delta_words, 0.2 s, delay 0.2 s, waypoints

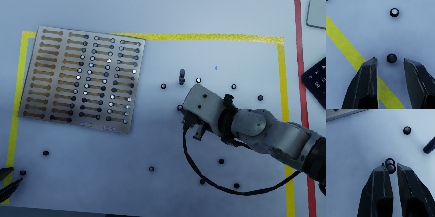R 31 650 123, -65 68 34, 46 1 89, 10. L -318 669 -10, 50 68 54, 73 0 -68, 25. Camera 689, -3 98 19, 100 3 0

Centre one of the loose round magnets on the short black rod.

R left 8 down 2 away 4 tipaway 0 close 10 L right 6 down 8 away 2 tipaway 0 close 1
